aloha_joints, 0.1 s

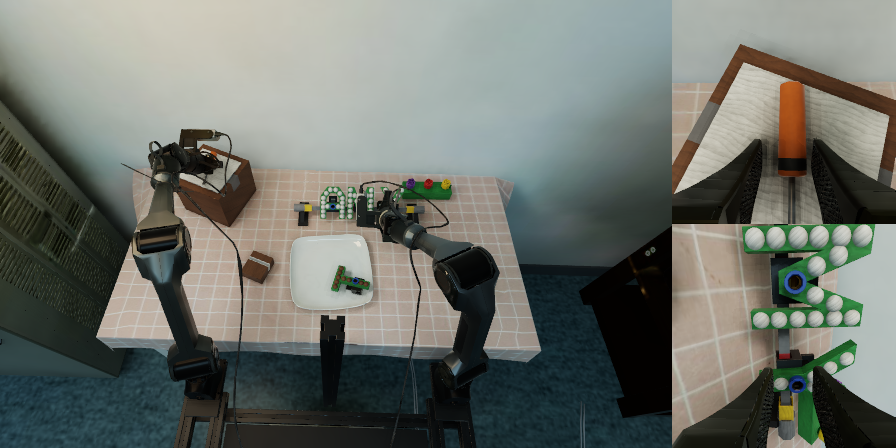R joints 26 107 -63 -70 19 -3, 449 -150 100, 71 0 -71, 71 0 71, 28. L joints 15 120 -105 -22 45 26, 551 375 173, 61 -5 -79, -4 -100 3, 35. Camera -190 -1 1019, 54 -1 -84, 1 -100 2
[0.269, 2.087, -1.832, -0.376, 0.780, 0.449, 0.35, 0.459, 1.875, -1.094, -1.219, 0.339, -0.045, 0.28]

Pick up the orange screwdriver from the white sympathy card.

[0.257, 2.101, -1.832, -0.362, 0.752, 0.432, 0.00, 0.459, 1.875, -1.094, -1.219, 0.339, -0.045, 0.29]
